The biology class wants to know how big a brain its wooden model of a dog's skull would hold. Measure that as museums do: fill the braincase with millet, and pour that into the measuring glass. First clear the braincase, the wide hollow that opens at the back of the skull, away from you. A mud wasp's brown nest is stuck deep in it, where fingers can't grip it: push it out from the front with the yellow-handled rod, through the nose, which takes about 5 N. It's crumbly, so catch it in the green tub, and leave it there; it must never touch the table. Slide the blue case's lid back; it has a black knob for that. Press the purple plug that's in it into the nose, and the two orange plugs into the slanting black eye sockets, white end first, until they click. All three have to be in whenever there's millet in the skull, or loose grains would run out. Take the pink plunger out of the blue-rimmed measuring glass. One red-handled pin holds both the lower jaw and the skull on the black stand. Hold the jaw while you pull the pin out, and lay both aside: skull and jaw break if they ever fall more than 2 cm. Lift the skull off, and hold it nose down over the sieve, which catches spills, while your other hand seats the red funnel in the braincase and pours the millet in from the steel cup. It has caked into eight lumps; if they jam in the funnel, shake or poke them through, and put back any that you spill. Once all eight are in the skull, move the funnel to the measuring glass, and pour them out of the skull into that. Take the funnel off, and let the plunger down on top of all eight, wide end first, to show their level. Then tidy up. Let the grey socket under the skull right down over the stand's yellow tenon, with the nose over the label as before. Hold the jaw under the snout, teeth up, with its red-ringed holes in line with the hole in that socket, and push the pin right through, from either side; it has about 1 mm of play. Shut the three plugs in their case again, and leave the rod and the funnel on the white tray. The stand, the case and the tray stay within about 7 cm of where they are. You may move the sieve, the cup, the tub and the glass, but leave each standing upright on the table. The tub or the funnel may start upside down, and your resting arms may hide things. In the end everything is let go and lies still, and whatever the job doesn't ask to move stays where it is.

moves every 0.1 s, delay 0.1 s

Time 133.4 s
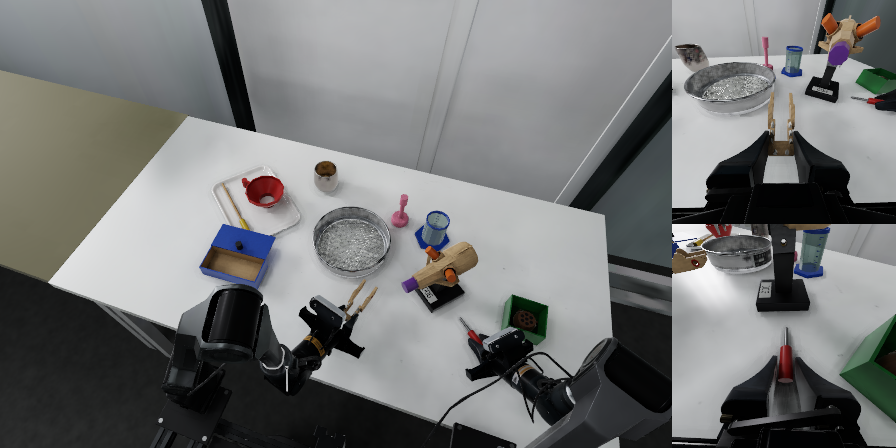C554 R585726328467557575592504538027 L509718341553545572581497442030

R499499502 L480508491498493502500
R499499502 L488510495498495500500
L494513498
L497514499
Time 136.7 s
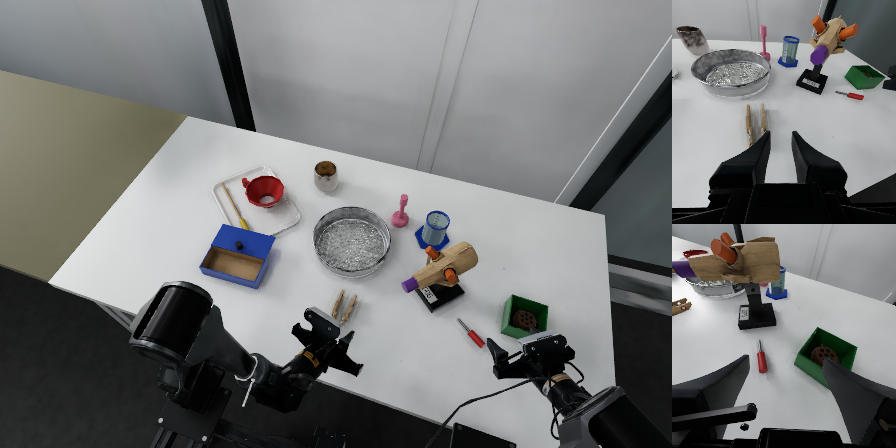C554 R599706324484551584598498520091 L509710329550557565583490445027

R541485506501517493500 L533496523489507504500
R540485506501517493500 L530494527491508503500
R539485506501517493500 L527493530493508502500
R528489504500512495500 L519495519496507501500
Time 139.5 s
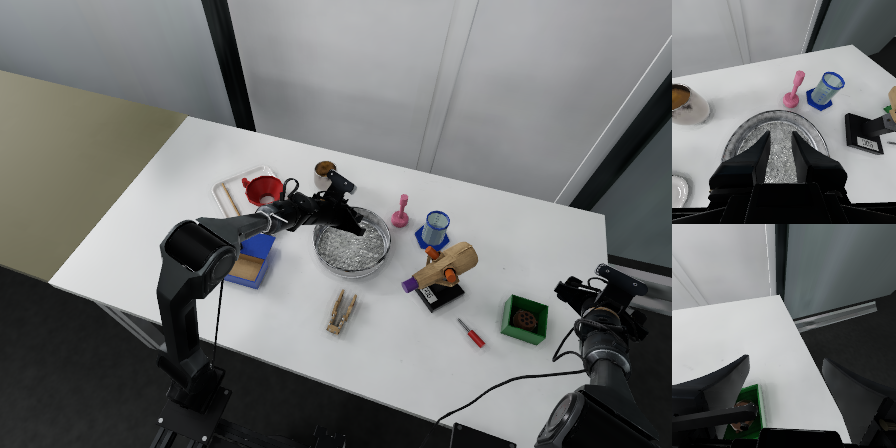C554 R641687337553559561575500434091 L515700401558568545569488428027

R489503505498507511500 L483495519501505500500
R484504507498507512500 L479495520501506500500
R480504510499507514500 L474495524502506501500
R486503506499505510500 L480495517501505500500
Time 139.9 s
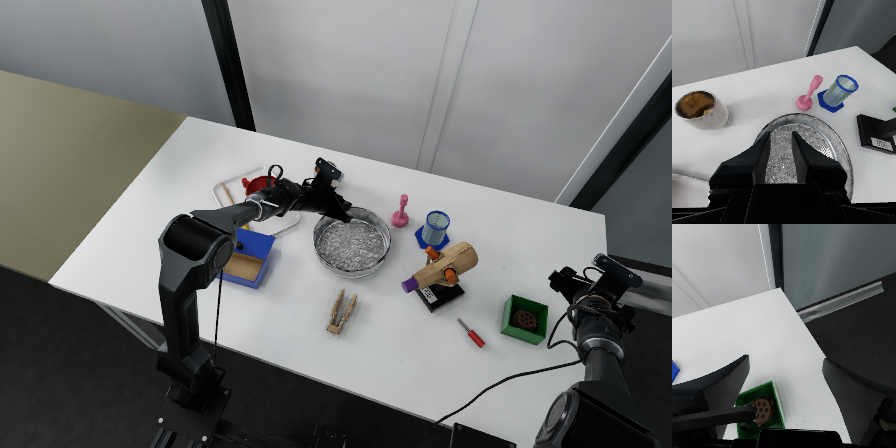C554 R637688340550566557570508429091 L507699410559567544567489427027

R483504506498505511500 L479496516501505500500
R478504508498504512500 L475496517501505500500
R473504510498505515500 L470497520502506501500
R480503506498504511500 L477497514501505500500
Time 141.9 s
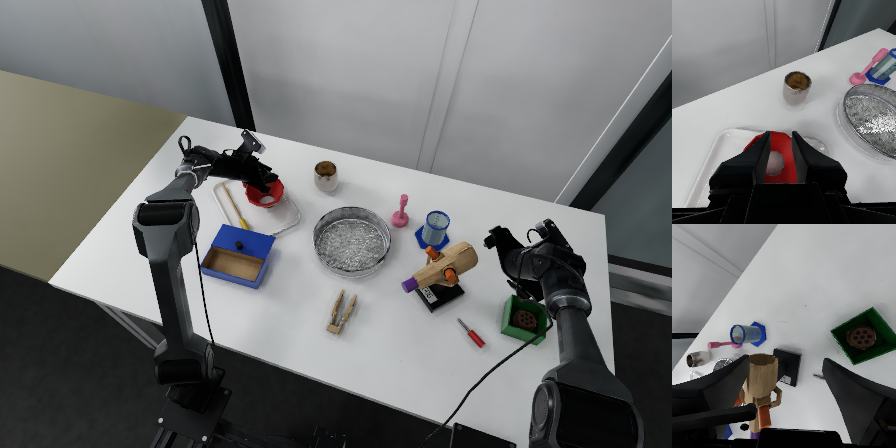C554 R593686355500587549547544423091 L458702436560567544561498421027

R472494499497498510500 L472501499500504499500
R472493498496498510500 L470503498501505499500
R469490498496497511500 L465505498501506499500
R476493498497498509500 L473502498501504499500
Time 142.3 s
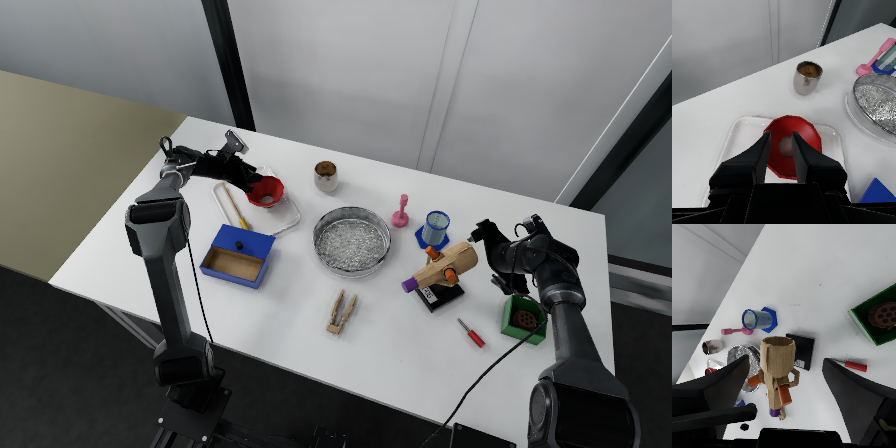C554 R584683356489587548543548423091 L447704438560567543560499420027

R487497497497499505500 L474504497500504499500
R495500497498499502500 L475505497500505499500
R498501497 L477506496500505499500
R499501497 L477505496500504499500
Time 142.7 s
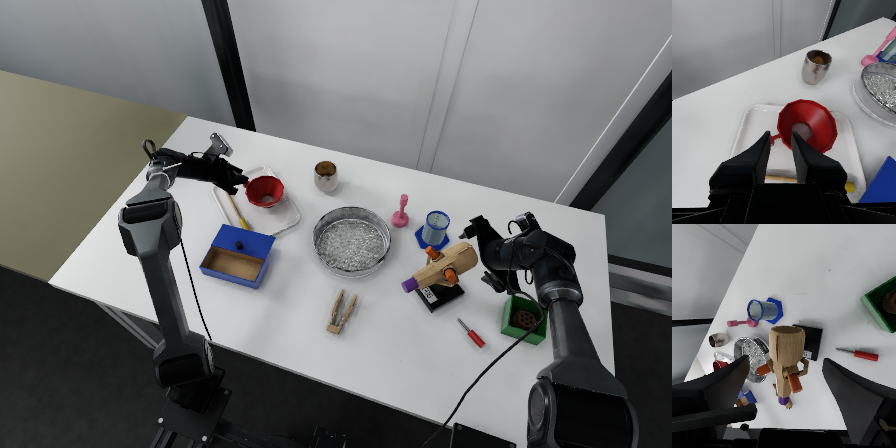C554 R579682356484587547541549423091 L437707439560568543559499419027

R498501497 L484503496500504499500
R499500498 L490503497500504499500
L494503497500504499500
L496504497500504498500
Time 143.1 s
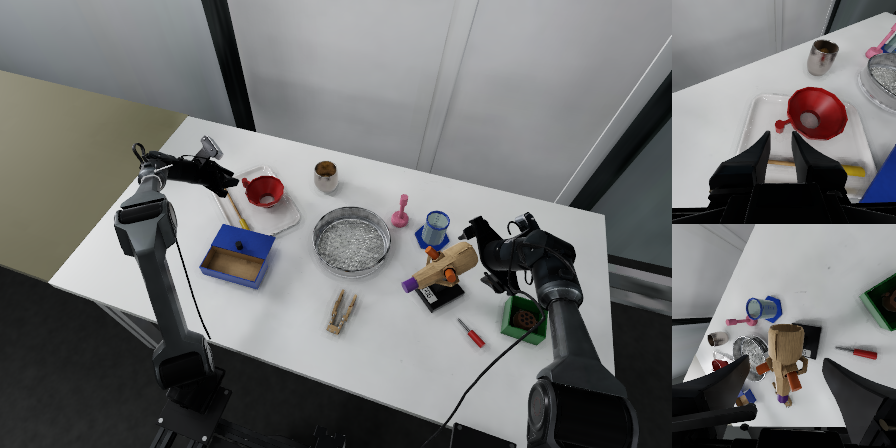C554 R579682356483587546542548423091 L431710439560568542558499419027

L496503497501504498500
L496502497501504498500
L497502498501504498500
L497501498500503498500
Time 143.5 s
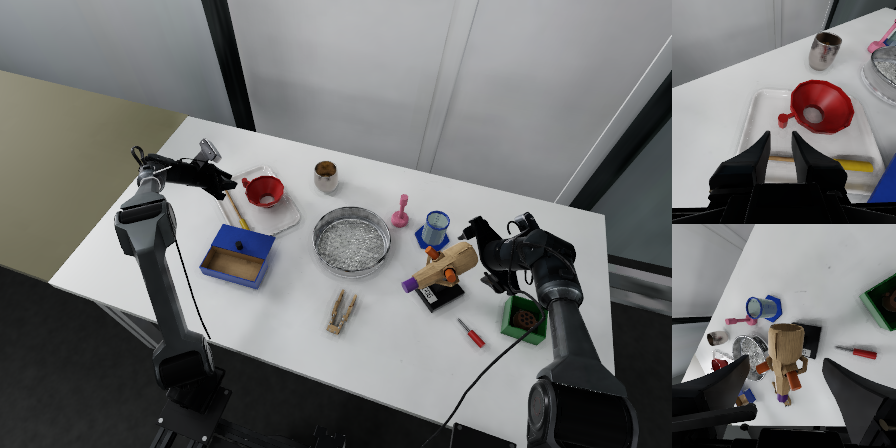C554 R579682355483587545542548423091 L429714440561568541557499418027

L499499497500503498500
L500496496500503498500
L501495496500503498500
L501495496500503498500
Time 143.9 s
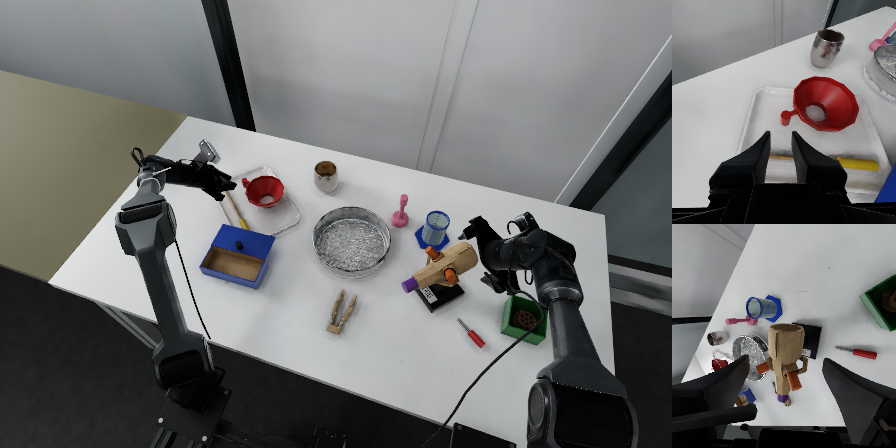C554 R579682355483587545542548423091 L428715440561568541557499418027

L501495496500503498500
L501495495500503498500
L501496496
L501497498
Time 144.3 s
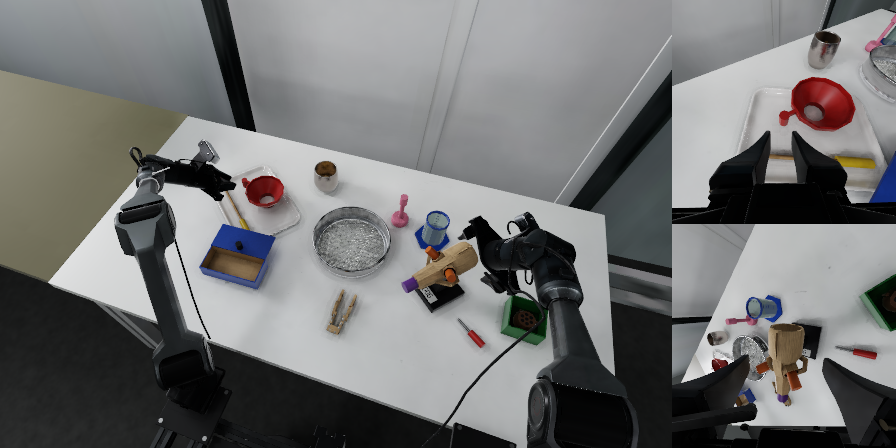C554 R579682355483587545542548423091 L428714439562567540555498417027

L501497499
L500498500
L500498501
L500498501
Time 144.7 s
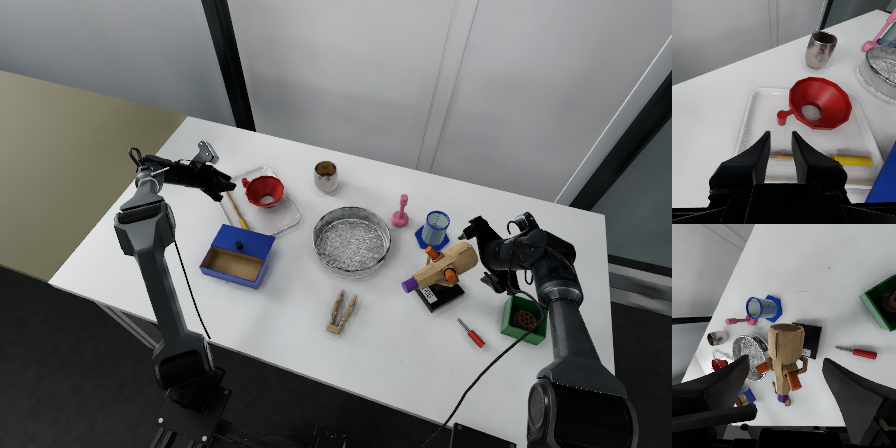C554 R579682355483587545542548423091 L428714439563567539554498416027

hold
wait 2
R497511505 L506504504
R495521511500501500500 L511510507
R494527515 L515514509
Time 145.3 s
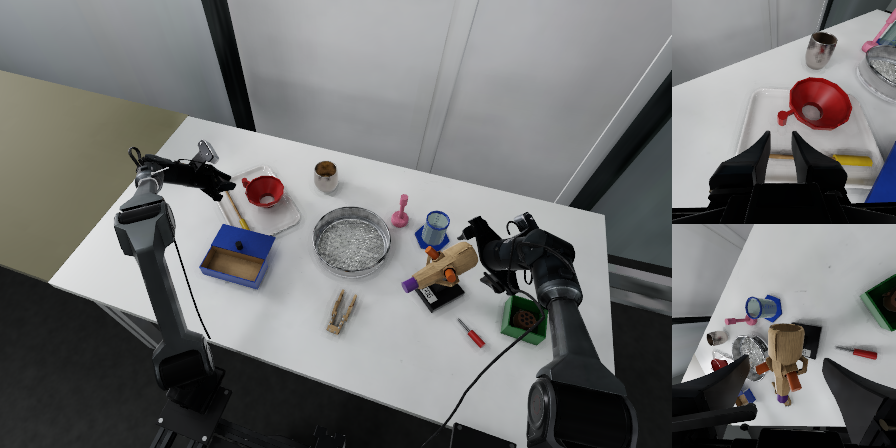C554 R579683356482588545542548423091 L428714439563567539554498416027

R494528514 L516516510
R496524512502502500500 L514515510
R497516508 L509510508
R498512507 L506509508
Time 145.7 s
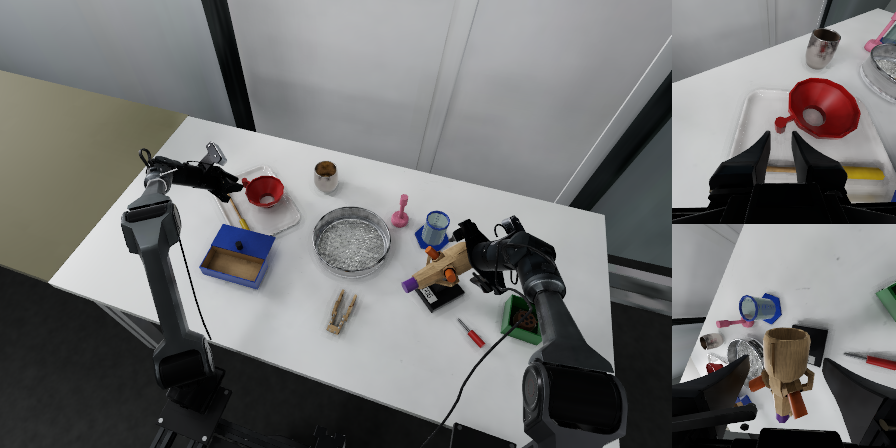C554 R576692360482588545541548423091 L433718441564567538553497416027

R499511506 L506508507
R499511506 L506508507
R499511505 L506508506
R499511504 L506508506
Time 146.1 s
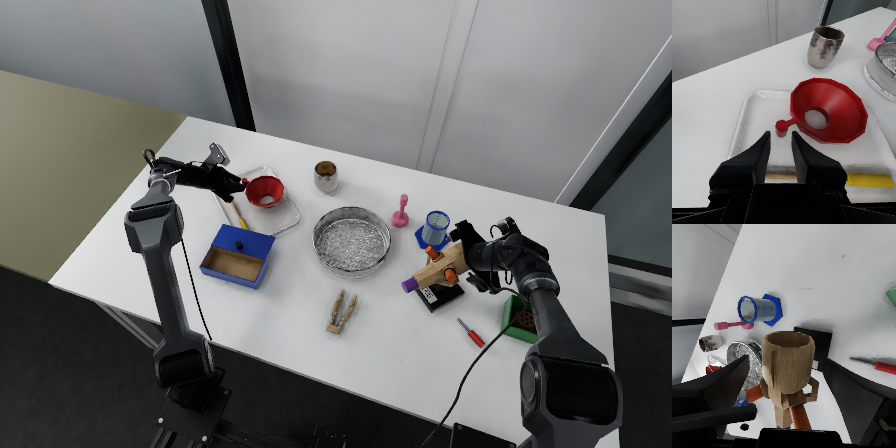C554 R576695362483587546541549423091 L434720442564567539554498416027

R499509503 L505507506
R499508503 L505507506
R499508503 L506507506501498500500
R500506503 L505506505
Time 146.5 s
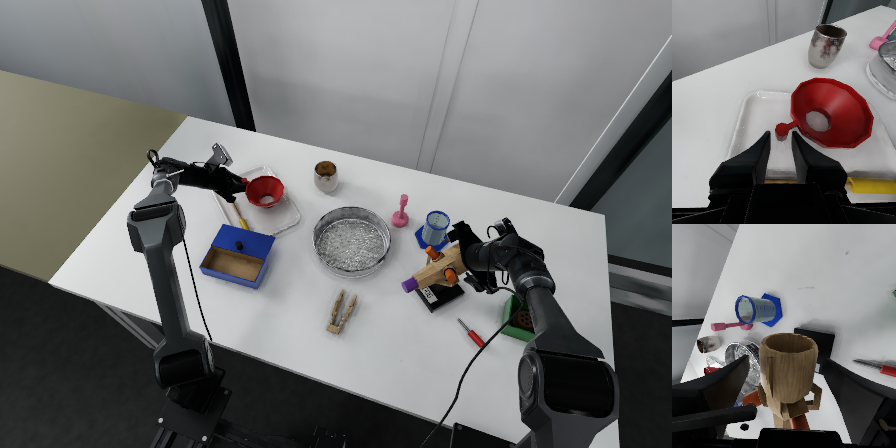C554 R575697363483587546541549423091 L435721443564567539554498416027

R500505501 L504506504
R500503501 L503506502
R500502501 L502507501
R500502500500500499461 L502507501
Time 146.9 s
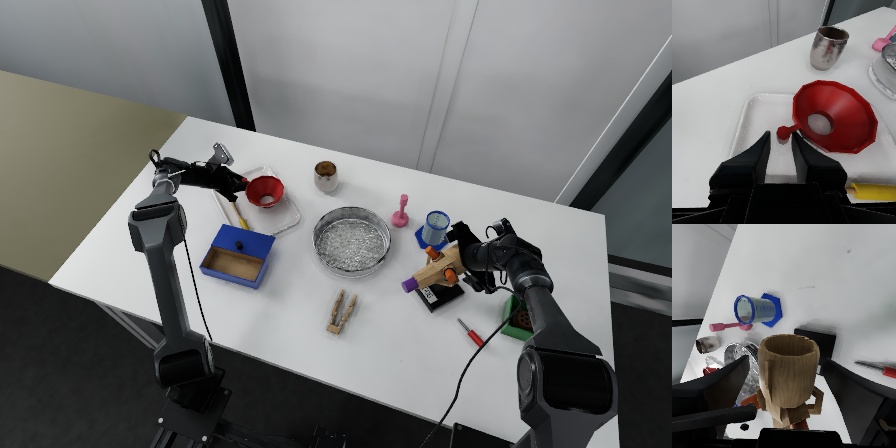C554 R575698364483587546541549423091 L436721444563566540554499416027

R501502500501501499461 L502507501
R501502500500501499475 L502505500
R501501500500501500489 L502504500
R501501500500501500489 L501502500
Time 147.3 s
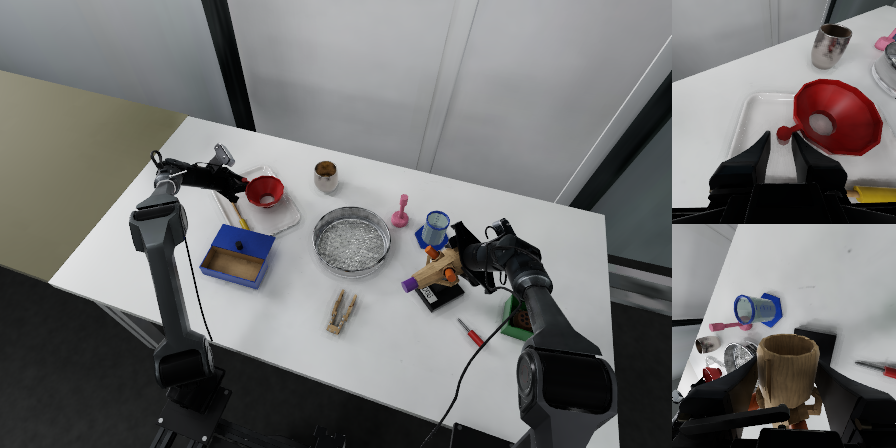C554 R575698364483587546541549423064 L436722444563566540555499416027

R501501500500500500489
L500500500500500500481
L500500500500500500481
L500500500500500500491
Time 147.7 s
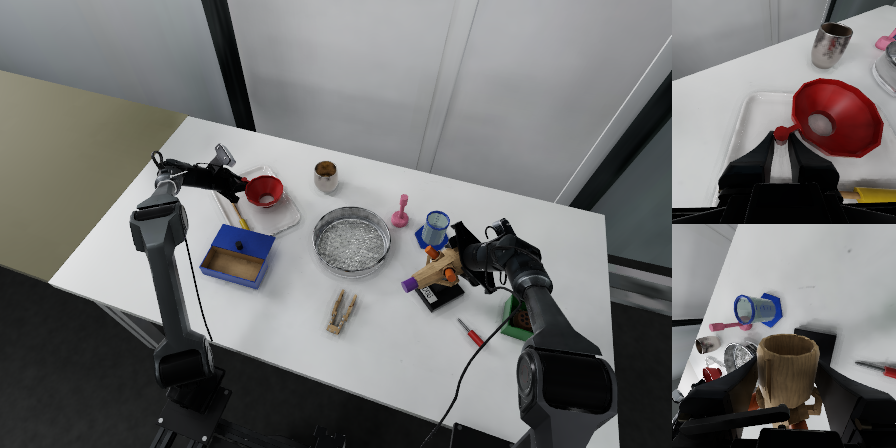C554 R575698364483587546541549423064 L437722444563567540555499416017

L499500500500500500491
L499500500500500500491
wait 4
R500493500
R500485500
R500479500
R499472500
R498465500
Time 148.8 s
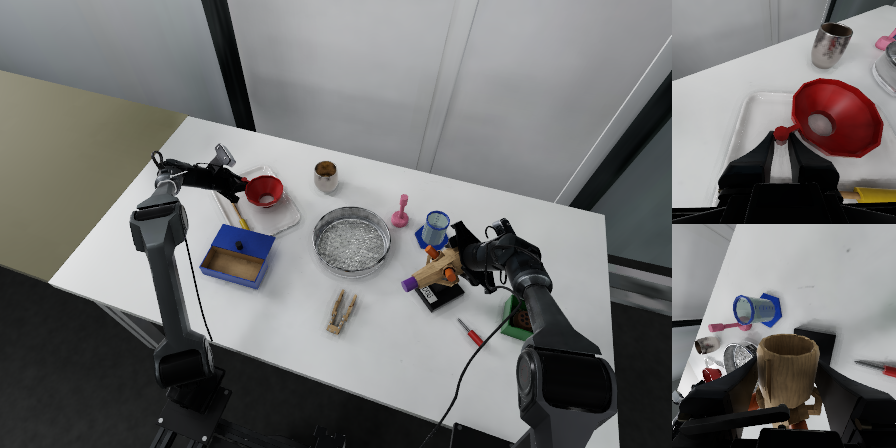C554 R575698364483588545540548422064 L437722444563566540555499416017

R497460499
R491452502505497496490
R484447505508495493490
R482450506508495493490
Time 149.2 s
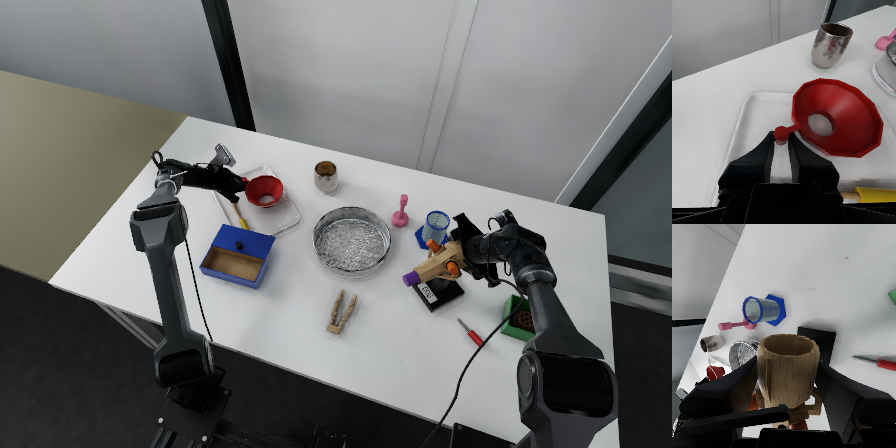C554 R574690365484588545542547423064 L437722444563566540555499416017

R482450508510495492490
R482449510513495490490
R486453509512496491490
R487451513515495489490
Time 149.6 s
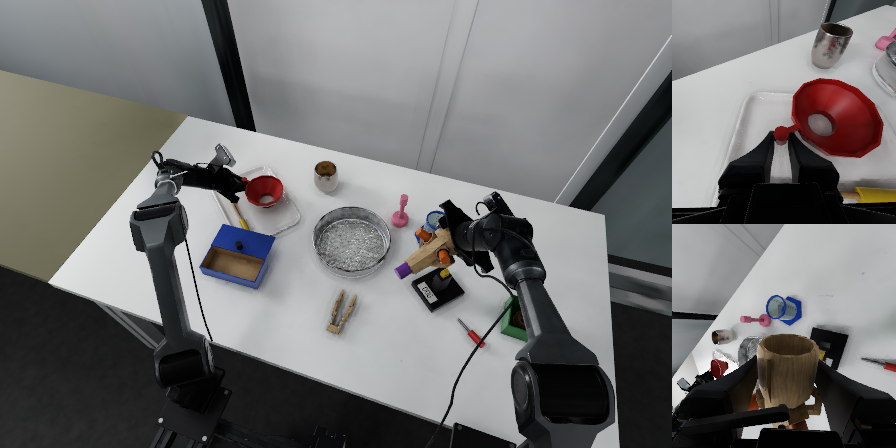C554 R568680368489585551552548430064 L437722444563566540555499416017

R487449517519494488490
R486447521522493487490
R485447522524492487490
R484448523524492487490
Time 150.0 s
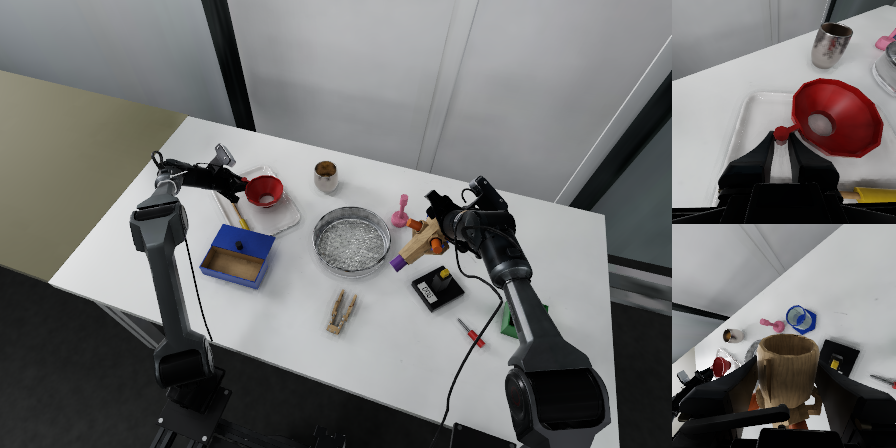C554 R562672373496578562564550442064 L437722444563566540555499416017

R484450523524491488490
R483452522524490488490
R482454522524490488490
R480458521523489488490
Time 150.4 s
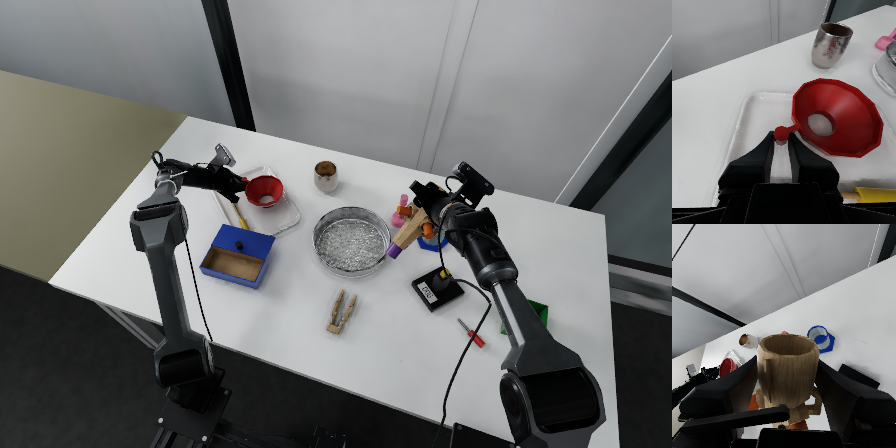C554 R557663381498564577576551460064 L437722444563566540555499416017

R478463520522489488490
R477469519521487488490 L501487499
R475473518520486488490 L500475499
R476476515518487490490 L508465495500499500490
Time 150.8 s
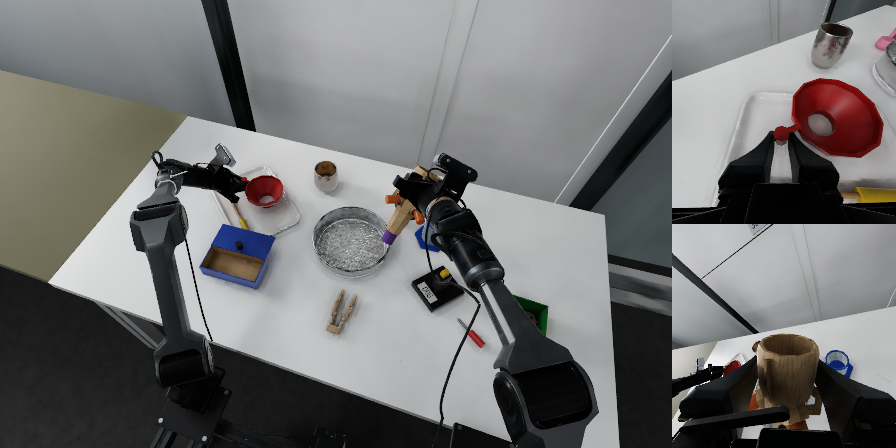C554 R549657388494548587587546481064 L437722444563567540555498416017

R477477513517487490490 L516455491500498500490
R480478510515489492490 L519455489501497500490
R481479509515490492490 L525461487500496500490
R480480508515490494490 L527466487500495500490
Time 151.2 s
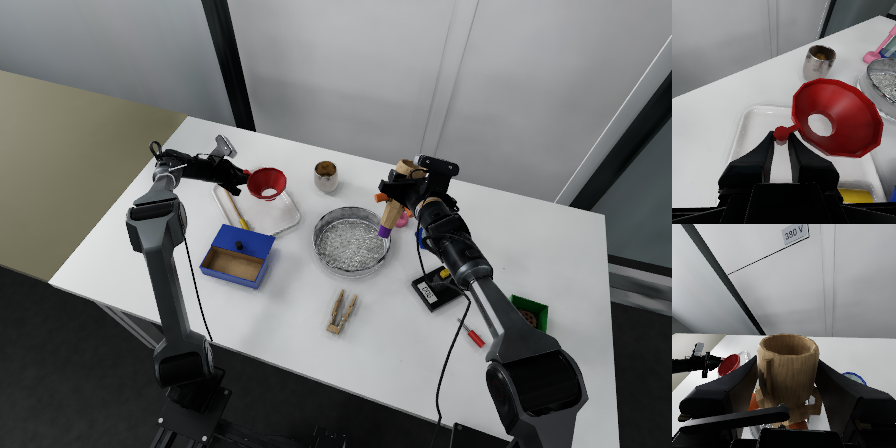C554 R542656392485537592593537500064 L441711441563567541556498417017

R478480508516490495490 L528467486500494500490
R477483507516490493490 L529465487501493500490
R476484506516489493490 L529464488501492499490
R476486505516490493490 L528463489501492499490
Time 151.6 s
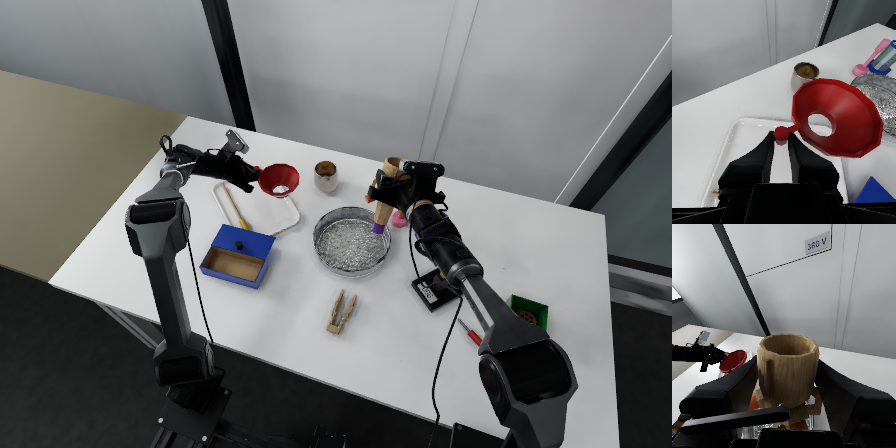C554 R535657395477528593595529514064 L451702436560568543559498419017

R475489503515490496490 L527463489501491499490
R475491502516490495490 L527462489501491499490
R475492502516490495490 L526463489501491500490
R475495502516489495490 L525463489501490500490
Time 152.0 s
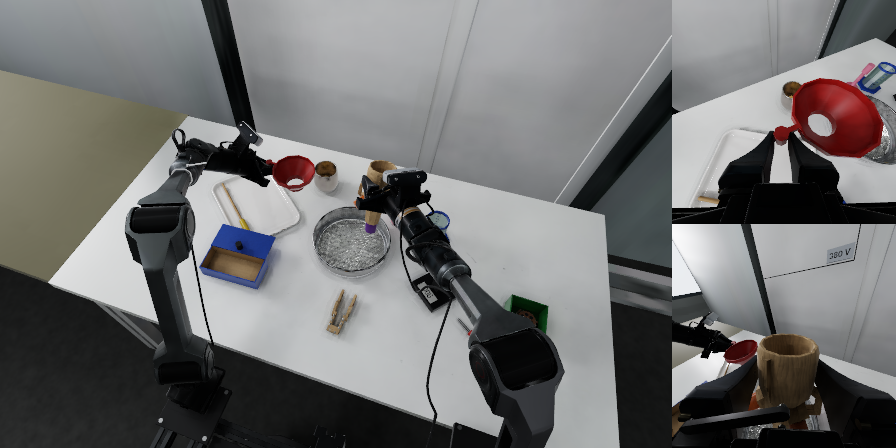C554 R527661397468519593594521528064 L461691432558567546564497424017

R476498501515488496490 L525463489501490500490
R476500500515488496490 L525463489501490500490
R477506498515487497490 L524463490501489500490
R478511497514487498490 L523462489501488500490
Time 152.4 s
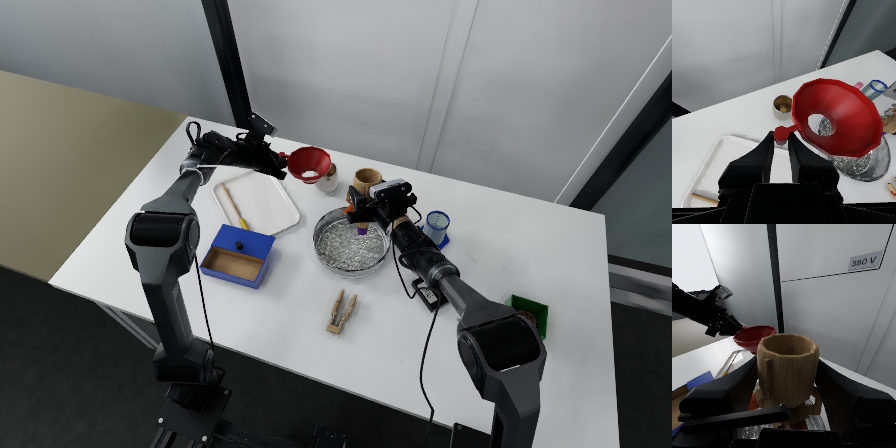C554 R519669397457511590590512542064 L471681428554568551570497429017

R479513497514487498490 L523461490502487500490
R484512497512489499490 L522460488503486499490
R490509497511491500490 L522459487504485499490
R495506498510493501490 L522458485504484499490
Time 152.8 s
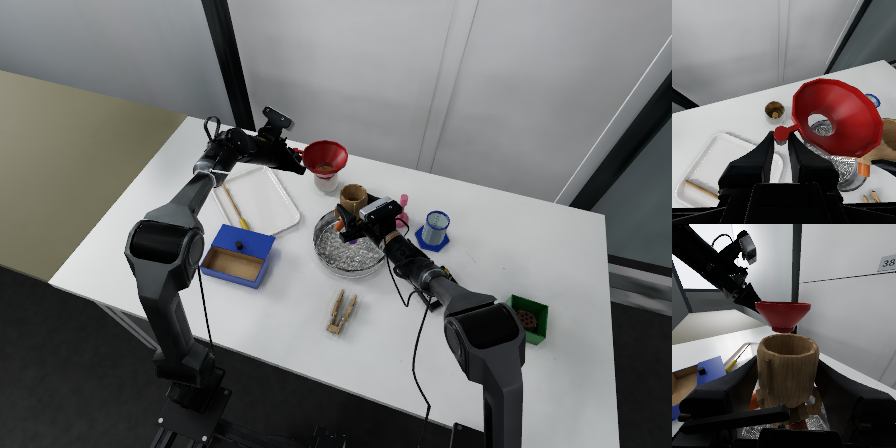C554 R512681395445505583583507555064 L480672423547570555578496438017

R499495500509496501490 L520464479505484499490
R501486502507498501490 L518470473505484498490
R502479503506499501490 L517475470505484498490
R503477503506500501490 L514484467504486498490
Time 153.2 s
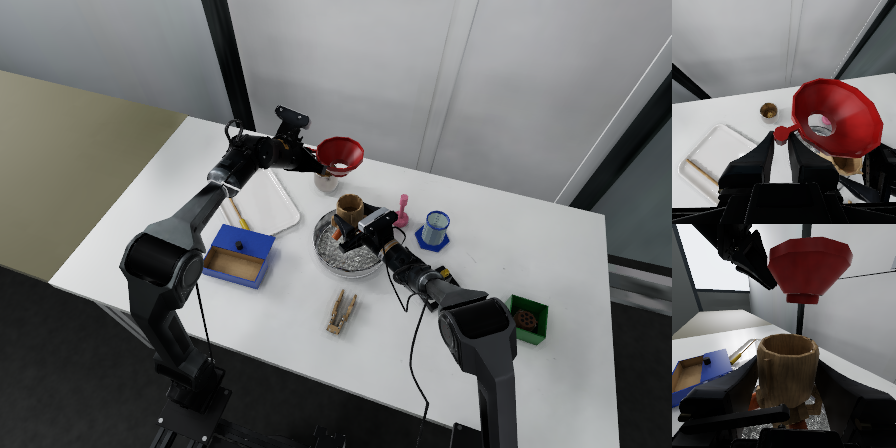C554 R511687394441503580580505559064 L487665414536570561587498451017

R503477504506500501490 L511490468505488498490
R503477504506500501490 L507492472505490498490
R503479504505500501490 L506492478505492497490
R501482502504500501490 L504489488505495497490
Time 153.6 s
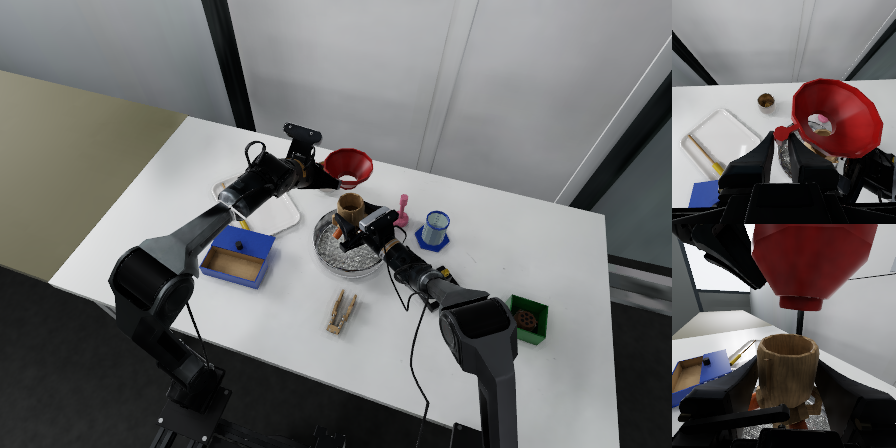C554 R511686394440502580580504559064 L491665402527571565593499462017

R500486501503500501490 L503490489504497497490
R499491500 L503491489504498498490
R500496500 L502493488504498498490
L501493490503498498490
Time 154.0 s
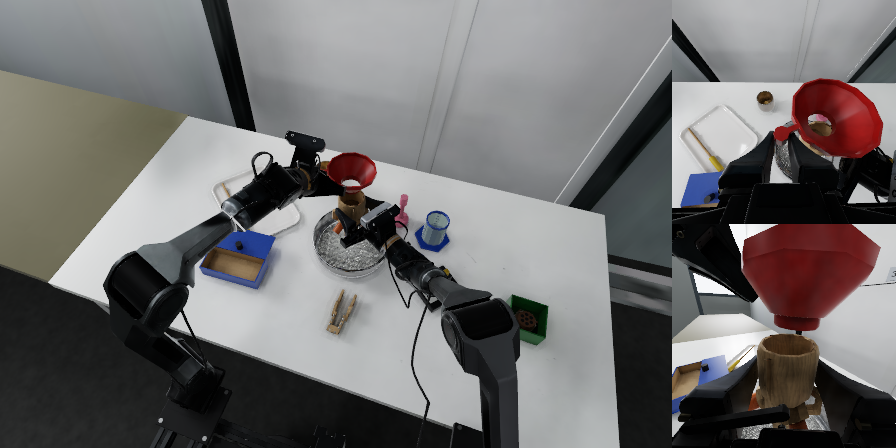C554 R511681395440498580580503560064 L493665398525570567594499466017

L501493491503498498490
L501492492503498498490
L501492492503498498490
L500492492503498499490
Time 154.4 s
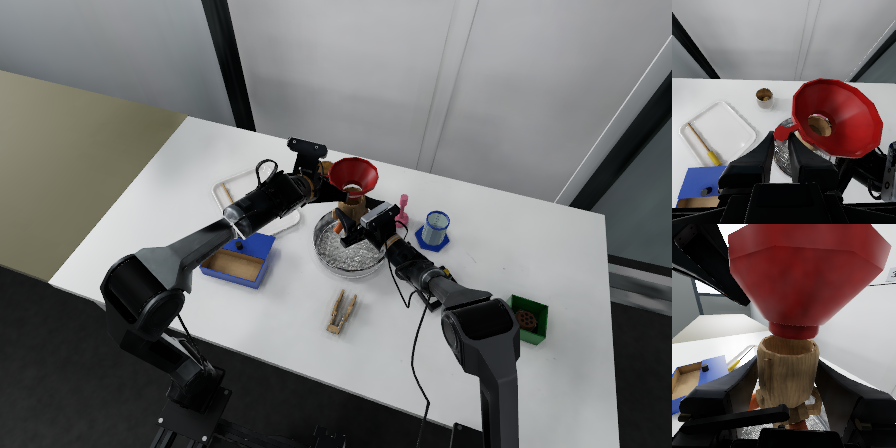C554 R511681395440498580580503560064 L494666395524570568595499468017

L500492494503499499490
L499492497503500499490
L499491499504500498490
L499490500504500498490
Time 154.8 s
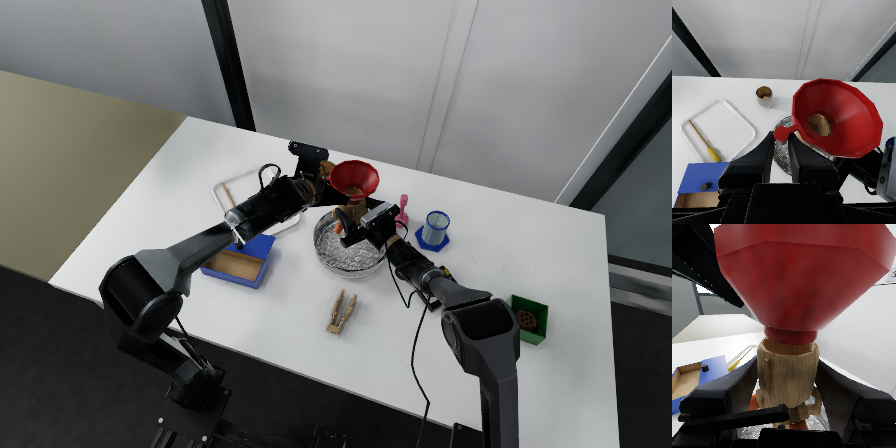C554 R511681395440498580580503560064 L494667393523570568595499469017

L499490500504500498490
L500489500504500498490
L501491500503501498490
L502494501
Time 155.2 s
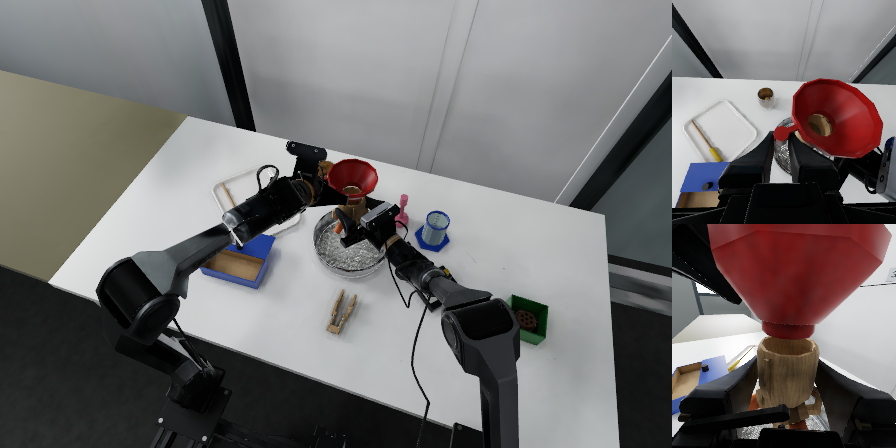C554 R511681395440498580580503560064 L493665393522568569595499470017

L501497501
hold
hold
hold
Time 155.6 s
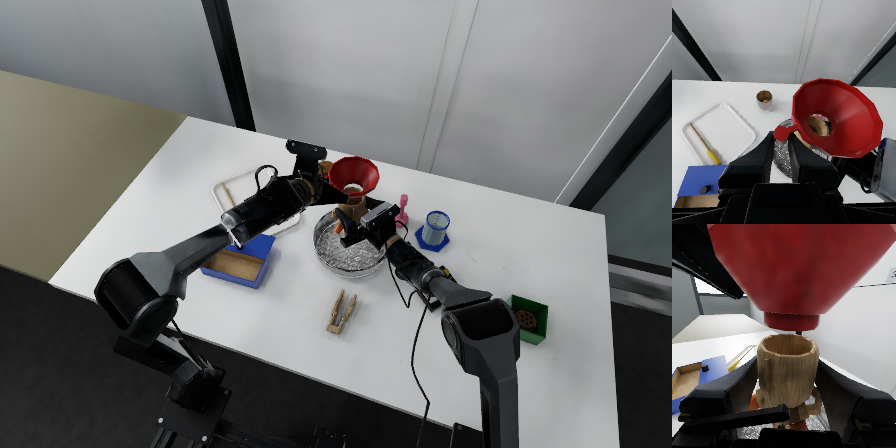C554 R511681395440498580580503560064 L494664393524567570595498469017

hold
L500504500
L499506500500499500490
L499507500
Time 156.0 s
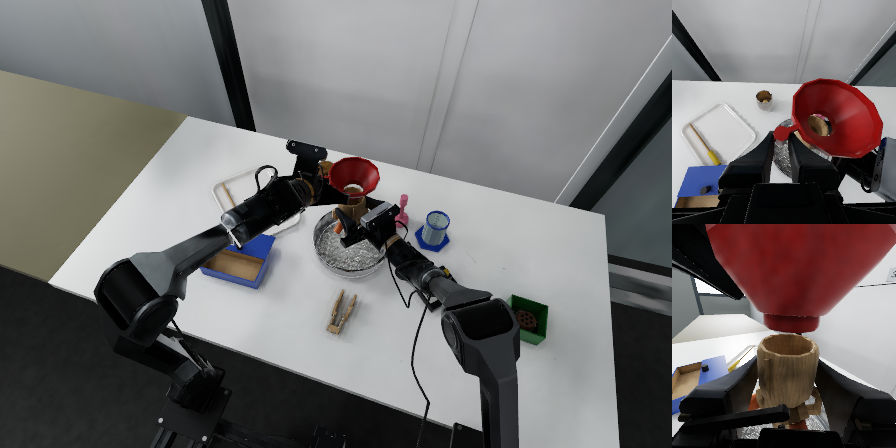C554 R511681395440498580580503560064 L494665393524567570595499469017

L498507501
L498507501501498500490
L499506501
L499503501
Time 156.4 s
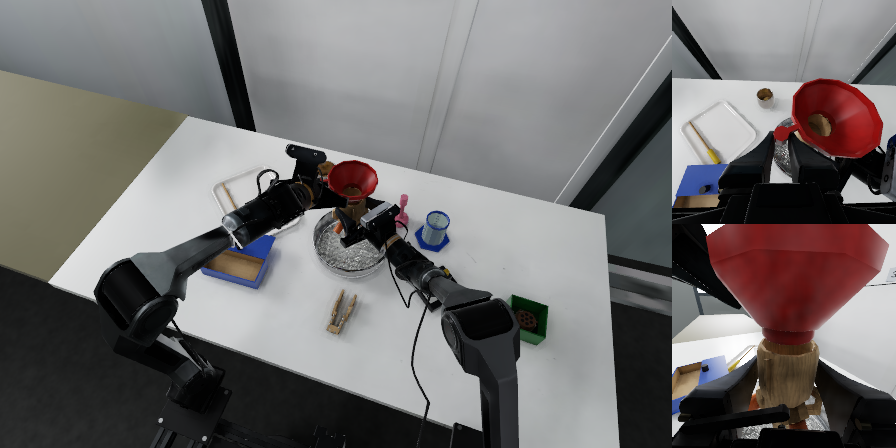C554 R511681395440498580580503560064 L493667393523567570595499470017

hold
hold
hold
L502501500
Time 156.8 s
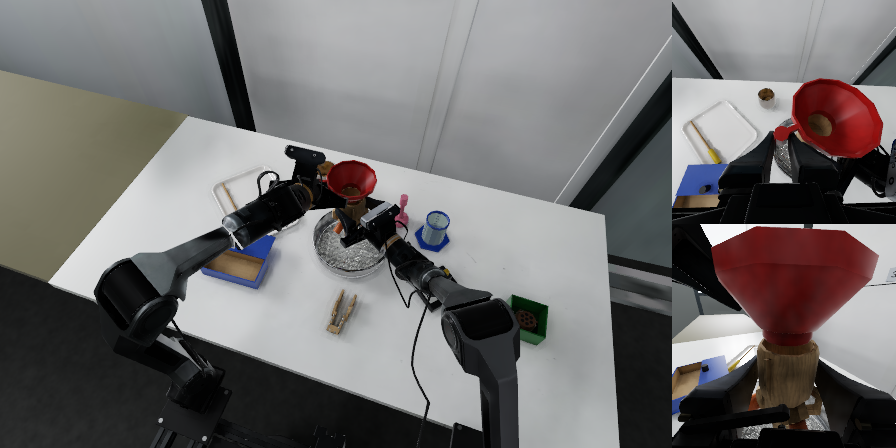C554 R511681395440498580580503560064 L493667393523567571596499471017

L503501500
L502501500
hold
hold
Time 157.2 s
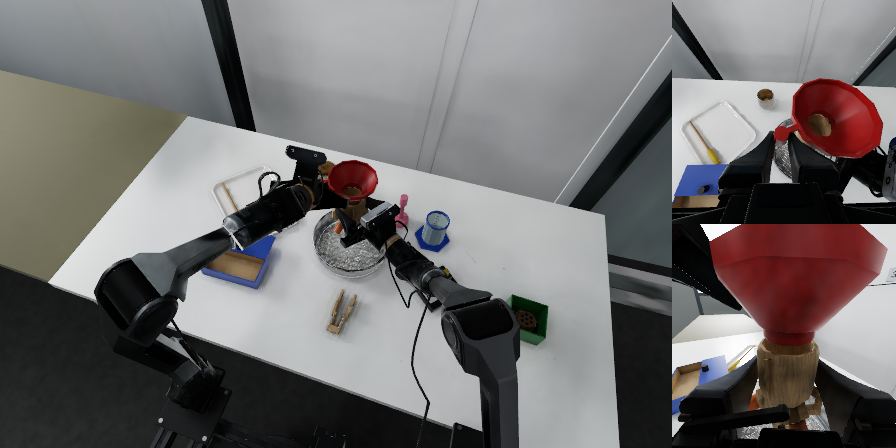C554 R511681395440498580580503560064 L493667393523566571596499471017

hold
L500504501
L500507501500501500490
L500510501
L500511501
L499508501
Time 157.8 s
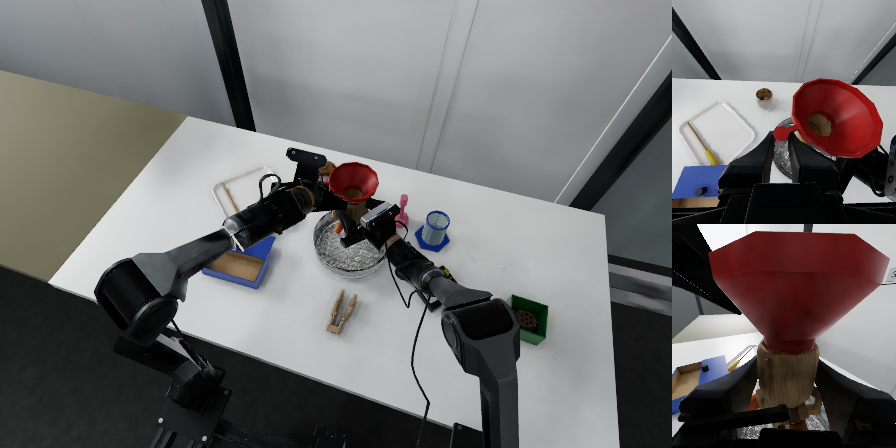C554 R511681395440498580580503560064 L494669393524566571595499469017

L499509502
L498512501
L498512501
L498511501
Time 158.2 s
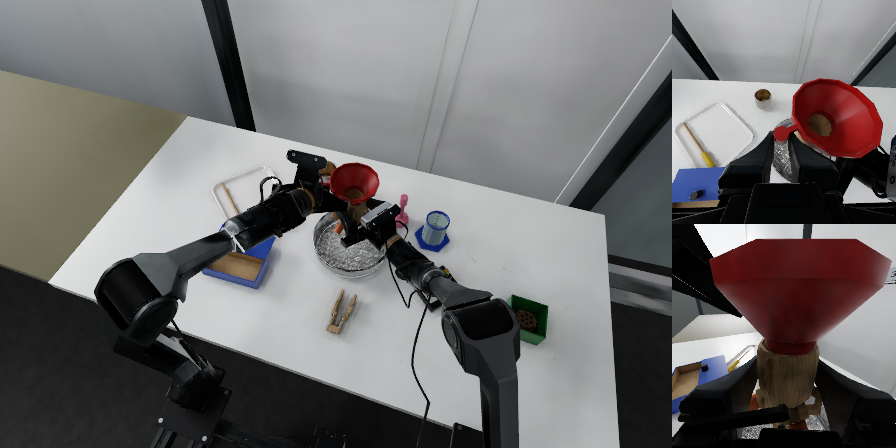C554 R512682395441499580580503559064 L494669393525565572595497469017

R498499500 L497509501498499503490
R498499500 L497509500498499503490
R498499500 L496509500498499503490
L496509501498499503490
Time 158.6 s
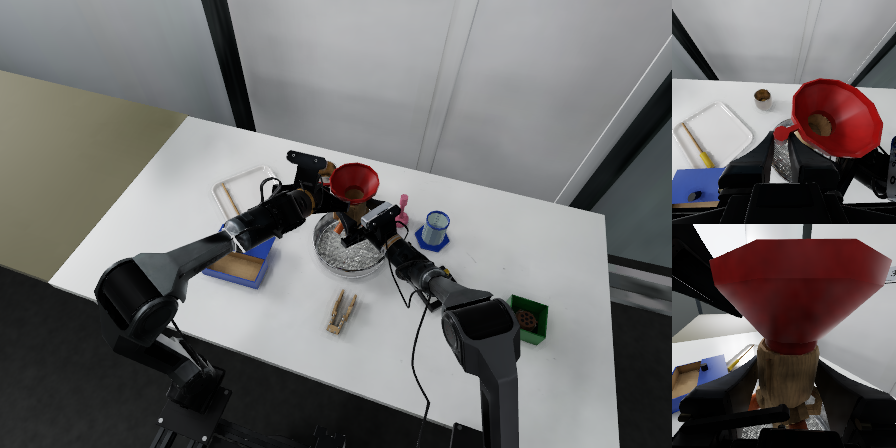C554 R512682395441499581580503559064 L494670393525564572595497469017

R498499500 L496509501498499503490
R498498499 L496508500498499503490
R499497499 L497506500
R499496500 L497505500
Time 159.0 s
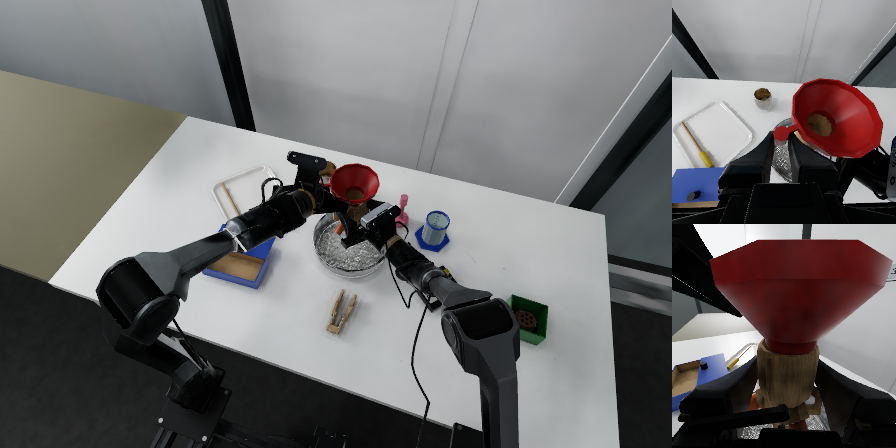C554 R512683395441500581581503559064 L494671393525565572595497469017

R499496500 L498504499
R499495499 L498503500
R500495500 L498502500
R500495500 L498502500
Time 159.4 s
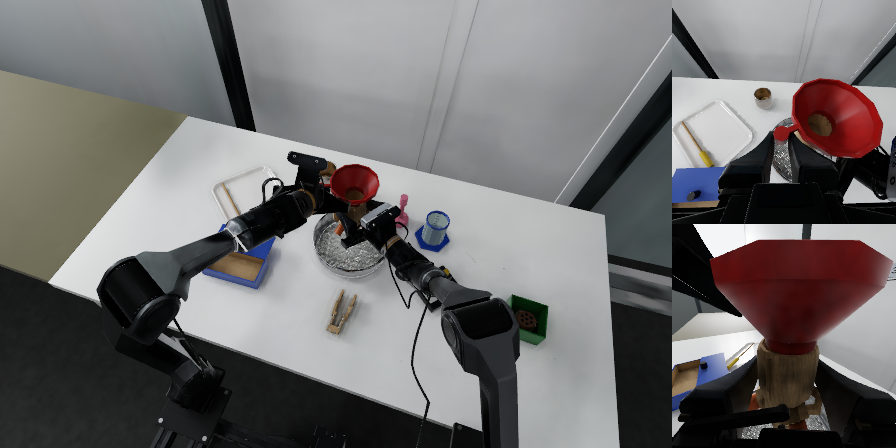C554 R512683395441500581581503559064 L494671393525565572595497470017

R500495500 L498502499
R499496499 L498502499
R499496500 L498502499
R500496500 L499502499
R500496500 L499502500
R500496500 L499502500
R500496500 L499502500
R500497500 L499502500
R499497500 L499502500
R499497500
R500497500
R500497500
R500497500
R500498500
R500497500
R500498500
R500498500
R500498500
R499498500
R499498500
L499496500
L499491499
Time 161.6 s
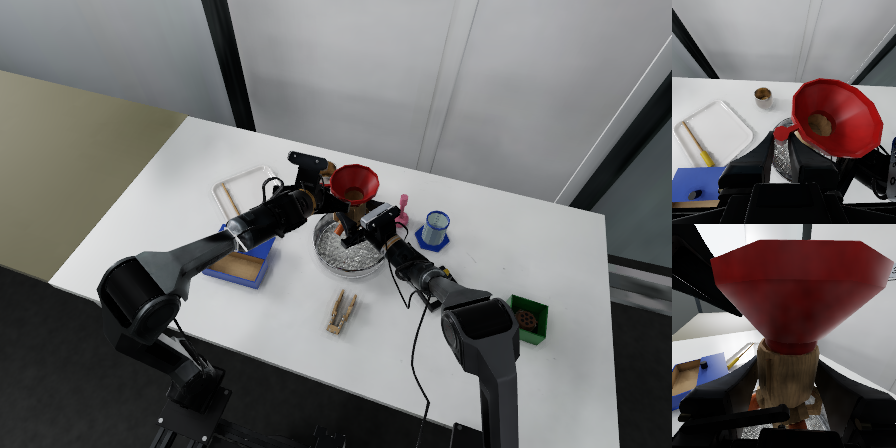C554 R512683395441500581581503559064 L494671393524566571595498470017

L499486499
L500483499
L500485500
R502502501 L501487500
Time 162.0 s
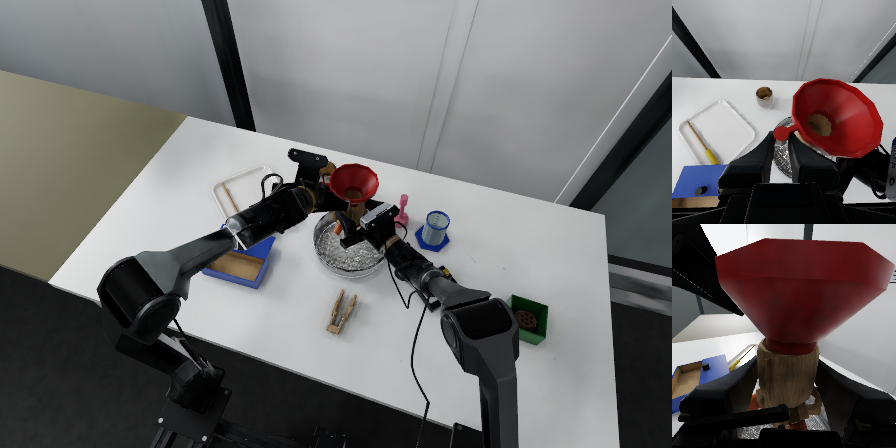C554 R511682395440498580580503560064 L494669393523567570595500470017

R502503501 L502489500502500497490
R503504501 L502489500502500497490
R503504501 L502490500502500497490
R502503501 L502490500502500497490
R502503501 L502490500502500497490
R502503501 L502491500502500497490
